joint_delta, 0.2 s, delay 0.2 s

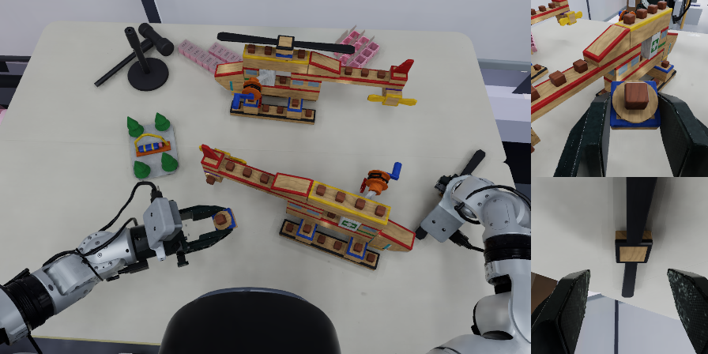R joints -45 -68 32 31 -63 -42 49, 328 -369 53, 35 -34 -87, 67 75 -2, 55. L joints -35 92 -60 -29 -67 -22 -24, 233 63 163, 34 -92 -19, -94 -34 0, 31. Camera 63 -5 700, 42 1 -91, 1 -100 0

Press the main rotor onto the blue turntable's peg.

R500500500500500500500501 L333366524542511690438469
